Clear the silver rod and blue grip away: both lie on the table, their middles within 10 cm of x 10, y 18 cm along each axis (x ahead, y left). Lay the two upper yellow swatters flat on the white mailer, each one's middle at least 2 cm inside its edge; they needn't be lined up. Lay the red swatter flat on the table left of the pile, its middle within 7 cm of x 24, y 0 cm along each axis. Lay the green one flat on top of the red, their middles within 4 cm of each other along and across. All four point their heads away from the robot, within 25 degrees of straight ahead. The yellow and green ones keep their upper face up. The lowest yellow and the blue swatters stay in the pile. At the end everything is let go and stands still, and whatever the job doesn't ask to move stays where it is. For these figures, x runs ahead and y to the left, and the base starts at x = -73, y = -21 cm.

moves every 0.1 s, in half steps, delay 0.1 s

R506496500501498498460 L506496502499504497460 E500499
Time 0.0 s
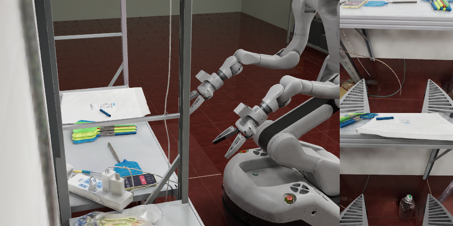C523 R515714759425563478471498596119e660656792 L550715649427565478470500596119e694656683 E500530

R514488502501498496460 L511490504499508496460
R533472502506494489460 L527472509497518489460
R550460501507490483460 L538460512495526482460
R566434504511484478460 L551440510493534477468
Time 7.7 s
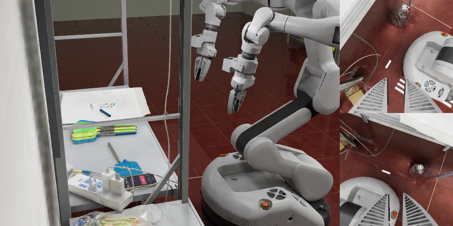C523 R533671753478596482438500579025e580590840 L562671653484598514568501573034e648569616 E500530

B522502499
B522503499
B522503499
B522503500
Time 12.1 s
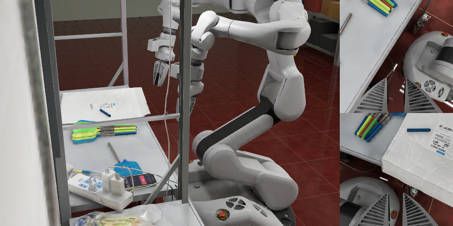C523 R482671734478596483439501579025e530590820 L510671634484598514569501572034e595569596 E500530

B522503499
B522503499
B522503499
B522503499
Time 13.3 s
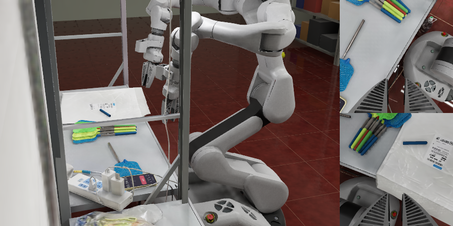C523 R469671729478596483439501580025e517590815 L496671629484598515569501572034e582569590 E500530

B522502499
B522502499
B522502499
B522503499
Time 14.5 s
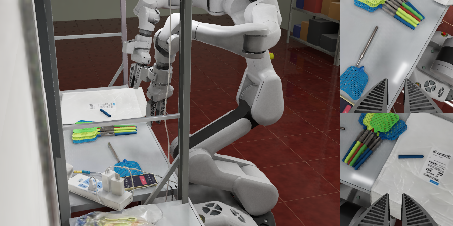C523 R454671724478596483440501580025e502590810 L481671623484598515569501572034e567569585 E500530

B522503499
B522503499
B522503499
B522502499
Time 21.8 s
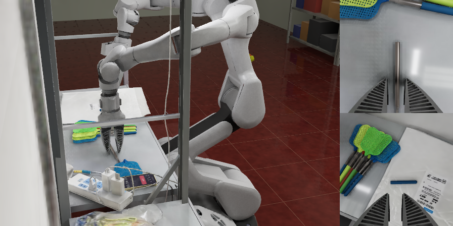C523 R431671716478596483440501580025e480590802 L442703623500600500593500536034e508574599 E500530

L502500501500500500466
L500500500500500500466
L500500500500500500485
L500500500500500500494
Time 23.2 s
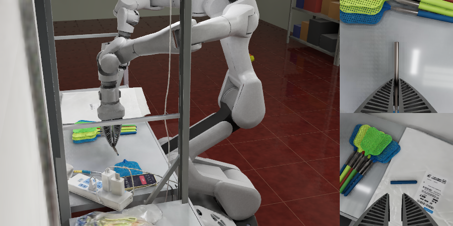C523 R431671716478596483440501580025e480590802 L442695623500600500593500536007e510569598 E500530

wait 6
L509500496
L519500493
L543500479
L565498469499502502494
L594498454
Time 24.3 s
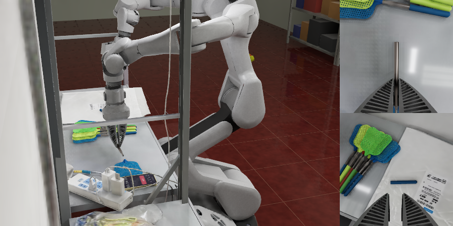C523 R431671716478596483440501580025e480590802 L447695621500600500593500536007e513568595 E500530

L610496444499502502494
L614496437
L611492439499502502494
L599498447
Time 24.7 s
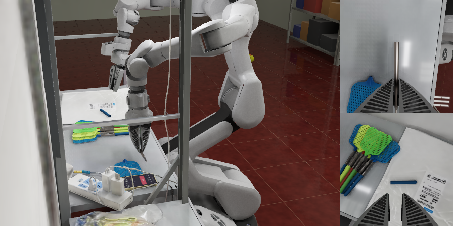C523 R431671716478596483440501580025e480590802 L473695610501600500594499533007e534566580 E500530

L583504457501502504494
L545520475
L510530493
L497530497
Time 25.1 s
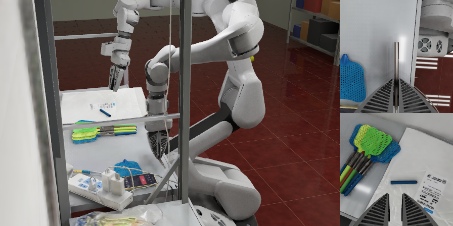C523 R431671716478596483440501580025e480590802 L487698603500600500595500532007e550567574 E500530

L501524498
L500512500
L498504499
L496502499
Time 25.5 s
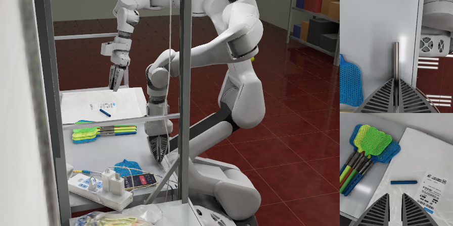C523 R431671716478596483440501580025e480590802 L487702603500600500595500532007e549569575 E500530

L496502499
hold
hold
hold
R500502500500496500510 L500500500500500500520
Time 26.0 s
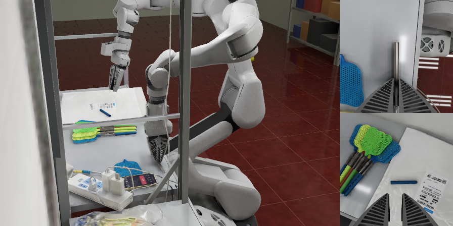C523 R431671716478596483440501580025e480590802 L487702603500600500595500532007e549569575 E500530

R498504499500492500510 L500500500500500500520
R491508502499480502505 L500492500500500500515
R491512502500470500500e495488496 L500482500
R492520506501460498500e492492493 L498458499
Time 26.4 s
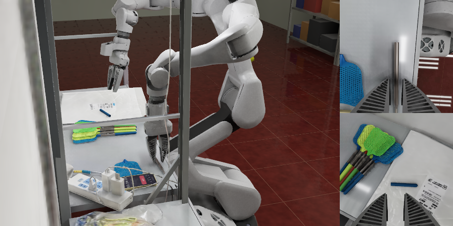C523 R430672716479596480432501573034e479590801 L487701603500600500595500532024e549568575 E500530

R480512505499452502500 L495438496500498500500
R487520509500448500500 L464432481501478504500
R499532512501446496500 L436434469502460507500
R497530512501442496500 L432454461502452507500
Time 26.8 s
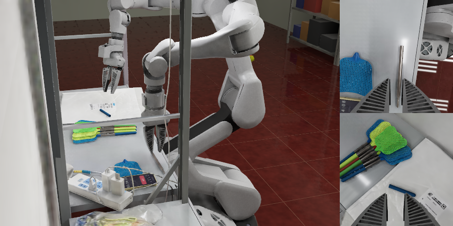C523 R426674716484595473413500550034e478590800 L483689602498600502591500542024e551565575 E500530

R492526512501434498500e507480512 L434470462503452505500
R490524514501426498500e507478510 L440480464503452503500e461488512
R483514514500420500500e503482505 L440482464503452503500e459492513
R484516520502420501500 L430474461500452506500
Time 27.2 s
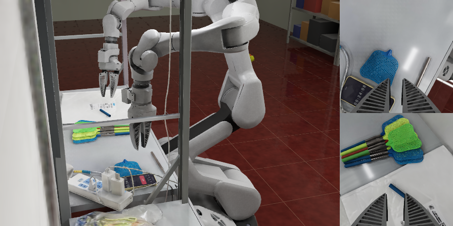C523 R424679716494595468402501521034e479590801 L468682596493600505571502570024e545562577 E500530

R488520521502424501500 L438480463501452504500
R484516512500438500500 L446486463504452501500
R482516505500446500500 L445486465504452501500
R484524504500448500500 L445488467504452501500e447476531
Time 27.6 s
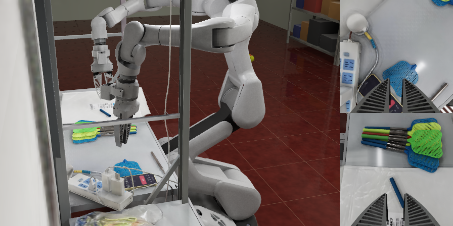C523 R421682718508595469403500477034e477589799 L454676590487599504546503589024e538563579 E500530

R488530505498448499500 L430470461500454506500
R497540503500458500500 L433468466500462508500
R502550499500468500500 L453480474501470504500
R509548496501482498500e486504471 L472488481502480501500
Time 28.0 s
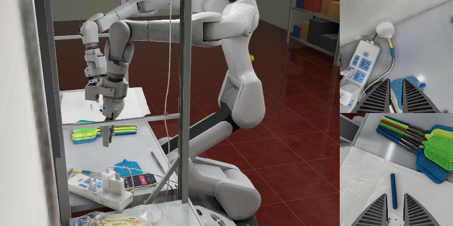C523 R417687718517594472417498444034e472593790 L441672583483598502513501599024e528559585 E500530

R511542497503494497500e490496483 L482492489500488500500e477480520
R497510489 L493496496500494500500e488482513
R499502496 L485486494
L496494499
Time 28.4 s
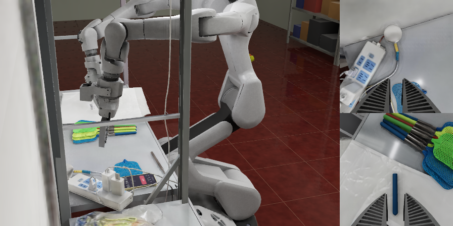C523 R418694718520594474421500439034e470594787 L438672581482598501505500600024e524557588 E500530

hold
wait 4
R501504498
R503508497
R505512497
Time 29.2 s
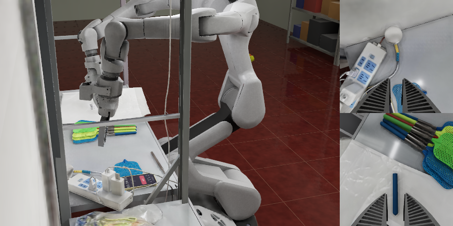C523 R418694718520594474420500439034e470594786 L438671581482598501505500600024e524557588 E500530

R507514498
R507514498e497488497
R507516498e495486496
R494502492
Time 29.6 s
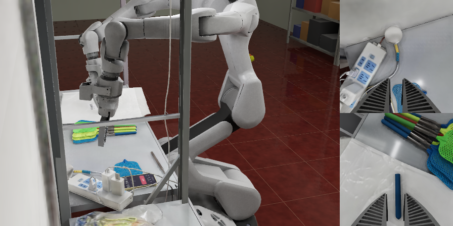C523 R420697718521594474420501440034e470593786 L438671581482598501505500600024e524557588 E500530

R498504493
R501510496
R505514497
R507516498
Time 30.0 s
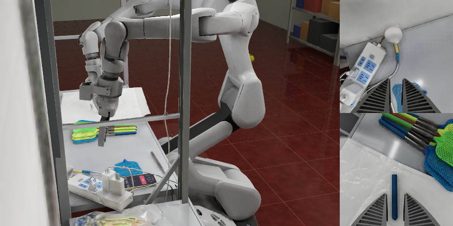C523 R419698716519594473420499439034e470592785 L438671581482598501505500600024e524557588 E500530

R507514498e497492497
R504512499e495488496
R500500500
hold
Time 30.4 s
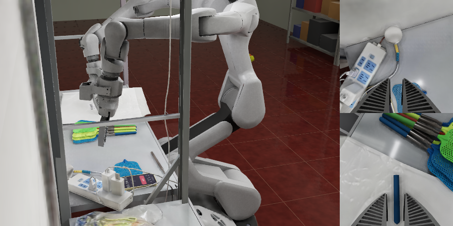C523 R420700716520594474420500440034e469592785 L438671581482598501505500600024e524557588 E500530

hold
hold
hold
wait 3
R499502502500500500466
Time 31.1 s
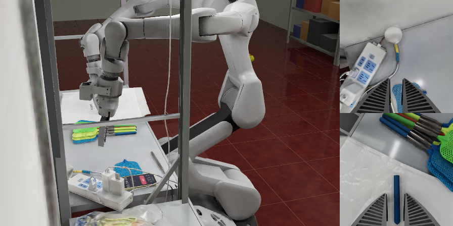C523 R420700716520594473420500439034e469591785 L438671581482598501505500600024e524557588 E500530

R498502499500500500466
R500500500500500500486
R500500500501500498488
R500502500501500498488
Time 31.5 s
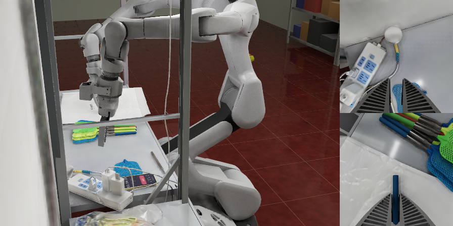C523 R420700716520594474420500439012e469591785 L438671581482598501505500600024e524557588 E500530

R502500499500500500488
R503490497
R501480498
R498462501
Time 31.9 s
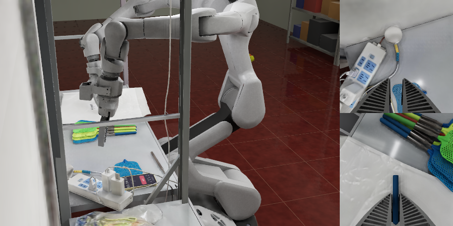C523 R421699716520594474420500439012e469591785 L438671581482598501505500600024e524557588 E500530

R498446499
R496462499
R497484497
R501494496
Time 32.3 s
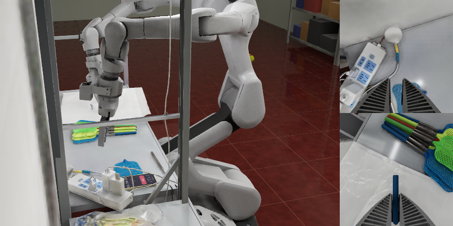C523 R420693717520595474421500439012e469588787 L438671581482598501505500600024e524557588 E500530

R501494496
R501494496
R501496498
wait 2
R505498489
R509498482500502500490
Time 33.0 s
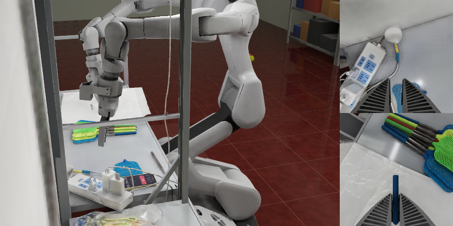C523 R421692716520594474420500440012e469587787 L438671581482598501505500600024e524557588 E500530

R519496458500506500490
R529494437500508500490
R547492411500508500490
R557490391499510502490
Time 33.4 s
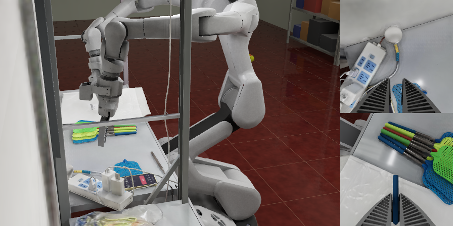C523 R426692707520594473417501444012e468586785 L438671581482598501505500600024e524557588 E500530

R561488384499510502490
R562488387500512500490
R562492387500512500490
R565494390502510501490
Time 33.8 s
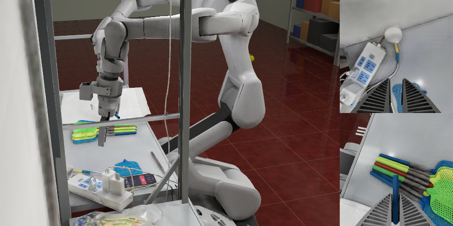C523 R438689684517594471412500452012e465584777 L438671581482598501505500600024e524557588 E500530

R566502388502510501490
R565506385502510501490e488534413
R564514387502508501490e494546405
R565524390502510499490
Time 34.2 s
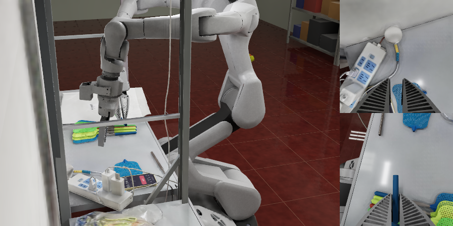C523 R449687660513594469409499459012e462586761 L438671581482598501505500600024e524557588 E500530

R560524386501510498490
R559520382501510498490
R561520382501510498490
R562518380500508500490
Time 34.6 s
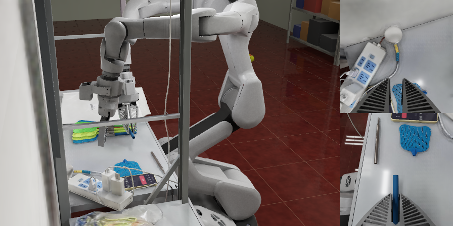C523 R460689636511594468406500467012e465594739 L438671581482598501505500600024e524557588 E500530

R562518380502508501490
R564516379502510499490
R558522394501508498490
R550530413498506499490
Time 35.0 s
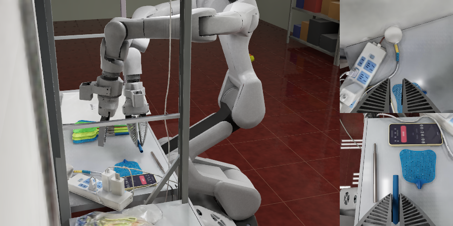C523 R469692615509595469404500473012e474599717 L438671581482598501505500600024e524557588 E500530

R527538451
R511542482
R496536499
R496526499
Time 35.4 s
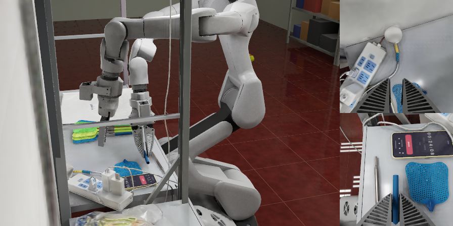C523 R475698604509594468403501476012e484603707 L438671581482598501505500600024e524557588 E500530

R498516501
R498510501
R496506501
R496506501
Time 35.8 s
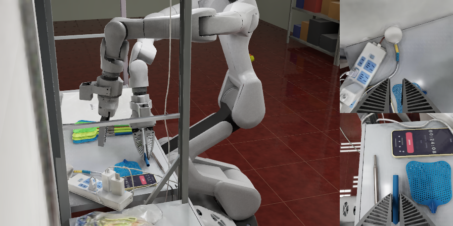C523 R476700604509594468403501476012e485604707 L438671581482598501505500600024e524557588 E500530

R496506501
R496506501
R496504501
hold
hold
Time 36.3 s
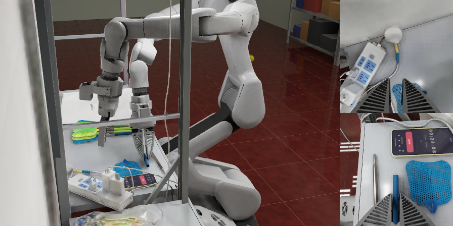C523 R475701604508594468403500476012e485604707 L438671581482598501505500600024e524557588 E500530

hold
R500500500502500501514
R500500500502500501509
R502498499500500500508
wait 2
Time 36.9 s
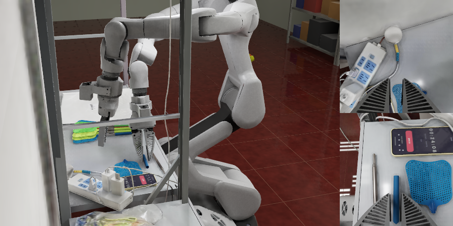C523 R475701604508594468403500476020e486604706 L438671581482598501505500600024e524557588 E500530

hold
R499488502
R498478506
R492452519499504498500
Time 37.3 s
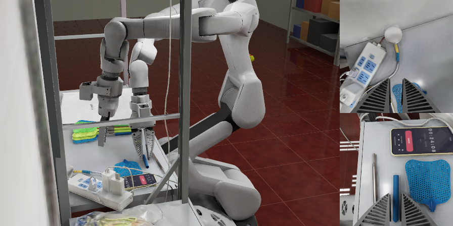C523 R475700605508595468403500476020e485604707 L438671581482598501505500600024e524557588 E500530

R487430532499510498500 Le493478510
R464444560500528494500 Le492474514
R451468582501544488500 L480482503
R451500596504552485500 L494496505
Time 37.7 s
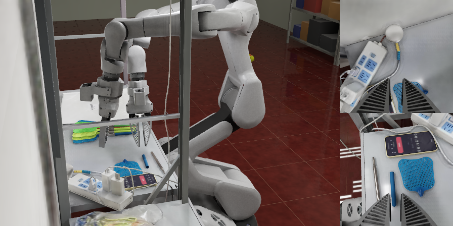C523 R470687611506594465401503490020e478602715 L438671581482598500504500600024e524554589 E500530

R459514597503552482500e476546574 L502504499
R456512593501552482500 L503504497e491476516
R445504595501556484500 Le491472518
R451510598503556482500e478532604 L483482501
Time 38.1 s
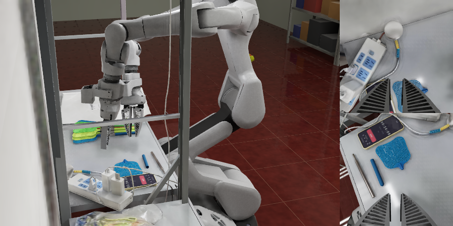C523 R461686627504593464404513524020e474611729 L439672581483599501505500600024e523553590 E500530

R449510598501560482500e472512619
R437504596502560486500 L511508505
R438500590501556488500 L514510515
R450504587502552486500 L519512543500504500500e507478504
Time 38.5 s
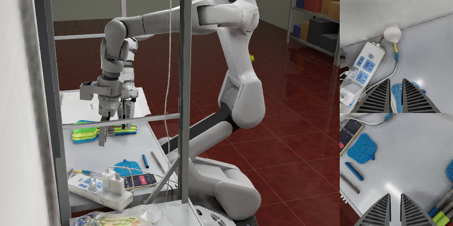C523 R452686645500593464423523559020e470614749 L438671582482598501505500600024e523551591 E500530

R451502584500552485500e491472604 L529518567501508498500e512476501
R446498586500554485500 L530512592498510499500
R441488583500554487500 L547526611499510498500
R446498586501554488500e505460585 L556534616501510498500
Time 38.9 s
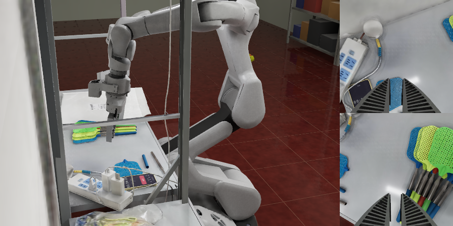C523 R442686661497593464453530583020e469611768 L444675599483599501511500599024e525549590 E500530

R446494584501554488500 L554534616501510498500
R451502561498544491500 L548530599501508498500
R464526546500534492500 L542526583499506496500
R489538518500518492500e501486511 L532522555
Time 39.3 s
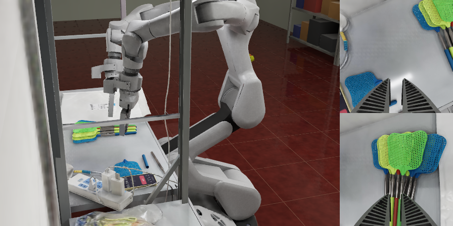C523 R432687675492594466484532593020e471606780 L453680621484599503518500598024e526549589 E500530

R500540500501506496500e492480498 L525518534499502498500e493506502
R488506490 L519514512e499508498
R493498494 L516514503
L512510495
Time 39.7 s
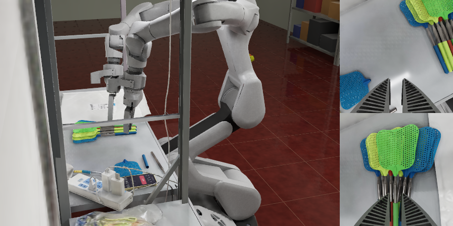C523 R432692676493594467490532594020e471605781 L456681628484599502521501598024e525550590 E500530

L512508495
L510508495
L509508496
L504504499
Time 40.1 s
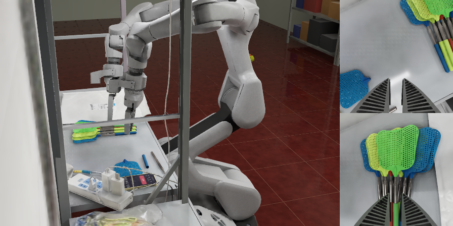C523 R432692676493594467490532594020e471604781 L457682627485599502520501598024e525550590 E500530

L502502499
hold
hold
hold
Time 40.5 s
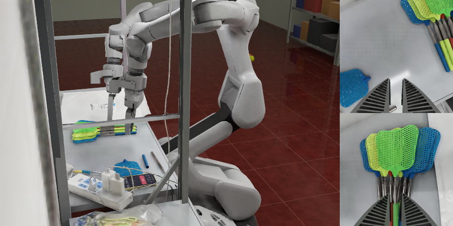C523 R431692676493594467490532594020e471605781 L457683627485599502520501598024e525549590 E500530

R499504498500500500493
R499508498500500500493
R499510498
R501512498e494478500
R502514499e492474500
